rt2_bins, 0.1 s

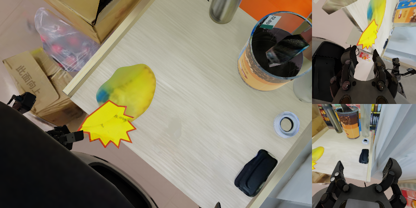R 252 -244 143, 96 14 -26, 15 -99 2, 121. L 150 157 36, 68 -44 -58, 42 -42 81, 43. Camera 210 -40 1023, 12 10 -99, 63 -78 0

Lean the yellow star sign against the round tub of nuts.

0 128 128 128 128 128 128 0 128 129 120 119 130 137 163
